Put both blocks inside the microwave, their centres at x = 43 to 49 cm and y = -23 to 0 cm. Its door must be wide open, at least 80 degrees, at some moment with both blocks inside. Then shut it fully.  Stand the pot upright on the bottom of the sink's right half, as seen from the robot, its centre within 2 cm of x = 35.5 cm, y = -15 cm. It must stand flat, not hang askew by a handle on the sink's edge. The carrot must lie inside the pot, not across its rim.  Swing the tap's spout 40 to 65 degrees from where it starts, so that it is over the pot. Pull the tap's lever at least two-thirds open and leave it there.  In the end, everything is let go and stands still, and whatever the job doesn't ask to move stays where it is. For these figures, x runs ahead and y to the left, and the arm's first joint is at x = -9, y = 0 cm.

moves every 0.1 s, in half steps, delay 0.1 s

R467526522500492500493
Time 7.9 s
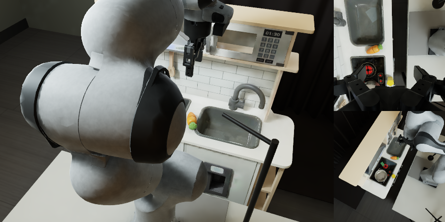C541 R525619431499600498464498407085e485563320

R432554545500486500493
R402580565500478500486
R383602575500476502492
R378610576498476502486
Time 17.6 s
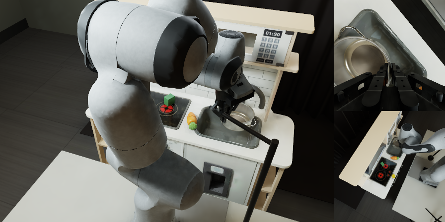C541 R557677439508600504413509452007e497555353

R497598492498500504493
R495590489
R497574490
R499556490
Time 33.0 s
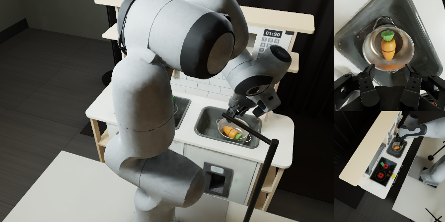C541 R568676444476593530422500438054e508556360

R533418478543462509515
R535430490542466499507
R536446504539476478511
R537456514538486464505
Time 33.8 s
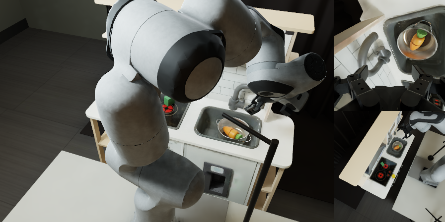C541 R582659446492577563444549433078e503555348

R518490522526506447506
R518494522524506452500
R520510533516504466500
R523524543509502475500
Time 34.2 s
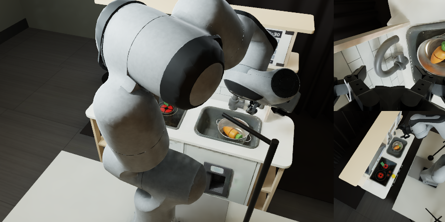C541 R584657449512566574456570444084e502555345

R522524535502502486500
R527522527495502491500
R530518522493502495500
R528514517495502495500
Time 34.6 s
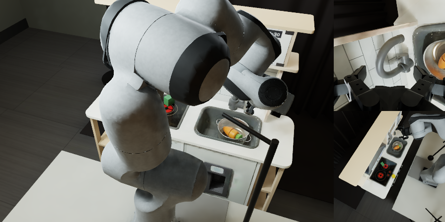C541 R583658452516562577460575448084e504555347

R524512517494502497500
R522512515494500497500
R519512512
R513512510
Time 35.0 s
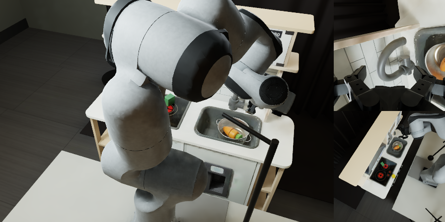C541 R586659453517562576461575447084e505555349

R507508505
R502504500
hold
R496496496
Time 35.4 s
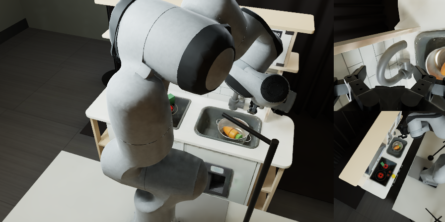C541 R587661454518564575461574446084e507555352

R496494496
R496494496
R494494497
R494494497
R494494497
R494494497
R494494497
R499508512
R503522529
R505536543
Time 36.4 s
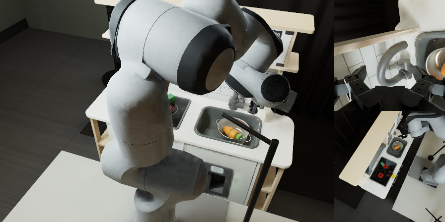C541 R587660455518564575462575446084e507555353

R511548558
R518558567
R524564571
R523556559
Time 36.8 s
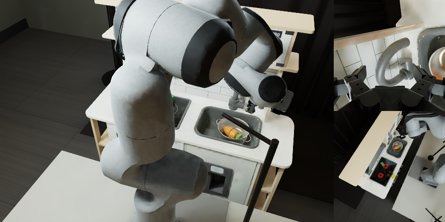C541 R586663459517563576462575446084e508555358

R521542545
R517530530
R513518524
R500512504503508508500
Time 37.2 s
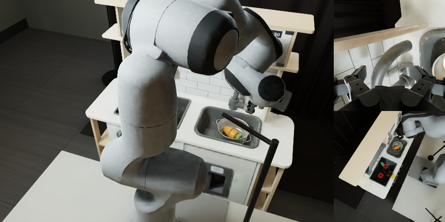C541 R588668463517565574462574444084e510556365

R489512489504512517500
R481512474503514525500
R471510458504516531500
R464506447504514533500
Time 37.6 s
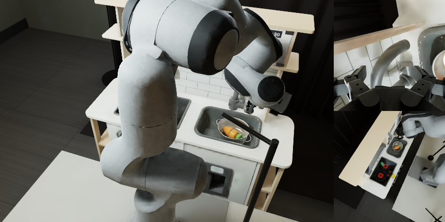C541 R588669463516565574455572447084e510556365

R459498439504514533500
R455492438507506527500
R451492438508500521500
R445496439509486507500
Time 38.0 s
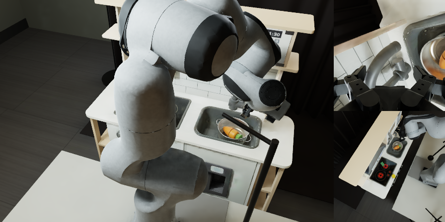C541 R583670456512567574444566450084e509556359

R442500443510476497500
R440504445514464484500
R440508447515456476500
R453504456510466481500
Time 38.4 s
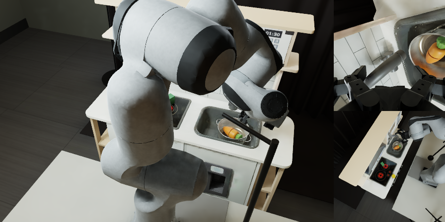C541 R577671449505563578456571445084e507555352

R467500470507480489500
R478494483504490496500
R483494490504494498500
R485496490504496500500
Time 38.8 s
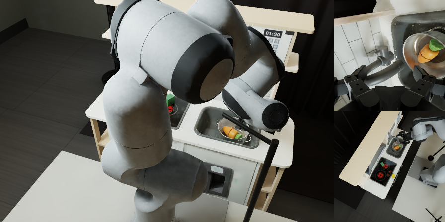C541 R575671447503561579463574444084e506555348

R487496490
R489496491
R493496491
R497496494
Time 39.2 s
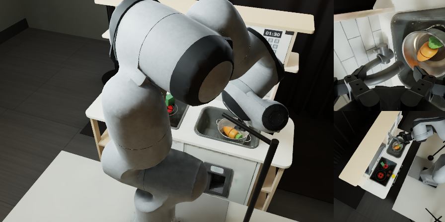C541 R573671446501560580464574444084e506555347

R498498498
hold
hold
hold
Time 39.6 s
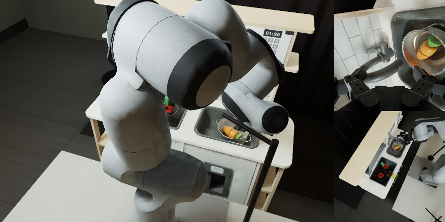C541 R573670445501560580464575445084e505555346

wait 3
R502502500
R502502500
R504502500
R526498487
R547494473
R566488465
R581484463
R567484496504498502460
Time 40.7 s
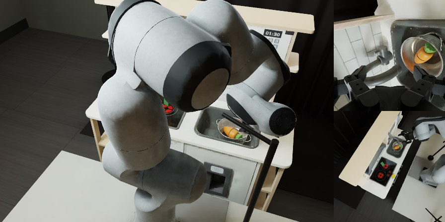C541 R578669440501560580466575444084e506555345

R551490528504494502460
R533500564504490502460
R522510587502486500460
R518514603500484498460
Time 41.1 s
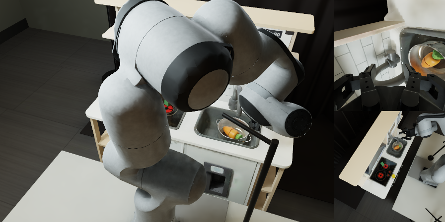C541 R583665444497556583468578446043e507555349

R517514613502484496460
R517516615505486495467
R517516613505488495483
R517528599504494496500
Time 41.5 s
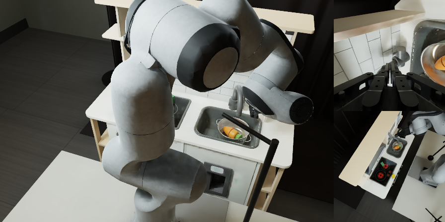C541 R582665458489555583475579445001e511556359

R516536588
R517532564
R517526544
R519514530
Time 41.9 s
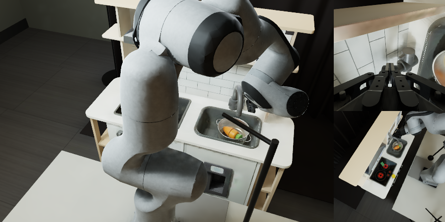C541 R581669466487555583476579444001e514557367

R518504522
R516502522
R516502520
R512504518
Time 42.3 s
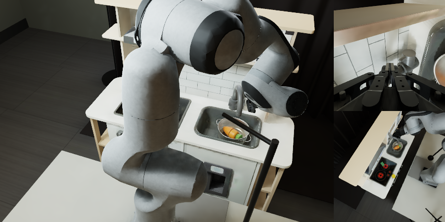C541 R583669467489554584476580445001e515558370

R509506513
R507506507
R504504502
hold
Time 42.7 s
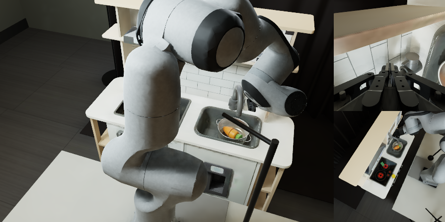C541 R584670469489554584476580445001e515559372

hold
R498496498
R498496498
R498496498
R498496498
R498496498
R498496498
R498496498
R497504508
R496512516
R497518524
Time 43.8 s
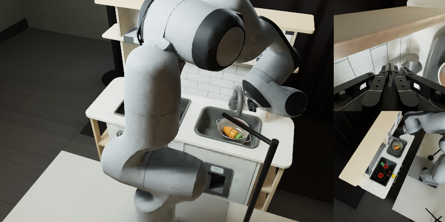C541 R584670469490553584475581446001e515559373

R497528530
R499528526
R502526520
R501528508
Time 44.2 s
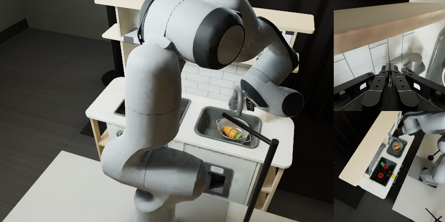C541 R583671472490552585475581447001e516559374

R498528498
R495530489
R492528483
R489526475
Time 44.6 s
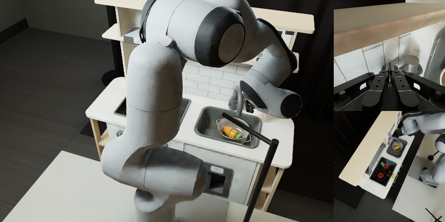C541 R583674472490553584476581446001e516560376

R486524468
R484526462
R483532456
R481538452
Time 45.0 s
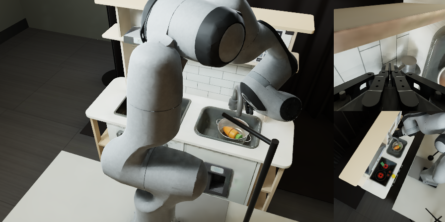C541 R583675471490552585476581447001e517560377

R480546447
R482546450494500501499
R483544456492500501499
R486542462490500501499
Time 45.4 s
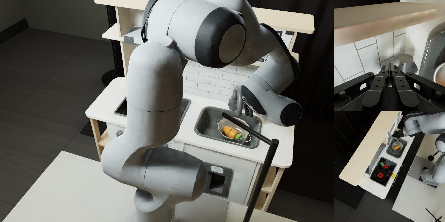C541 R582676468489550586476582449001e517560376

R486538468490500499499
R489530477492500499499
R492522483494500499499
R493512487
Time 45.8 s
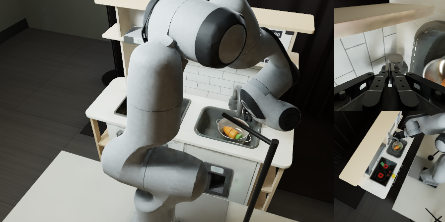C541 R581680465489553584476581446001e517560376

R497506494
hold
hold
R500496498
